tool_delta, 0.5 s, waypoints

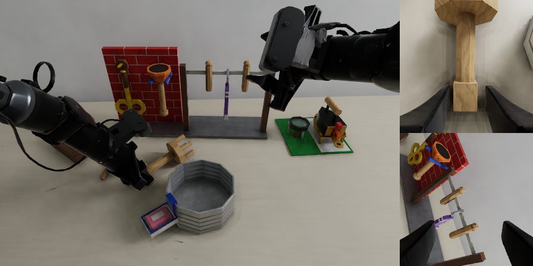R 105 197 455, -54 31 78, 36 -75 55, 70. L -134 436 408, 40 87 28, 59 -1 -81, 38. Camera 452, -1 62 78, 100 2 0

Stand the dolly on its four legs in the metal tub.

R500500500500500500501 L505498499501501501501
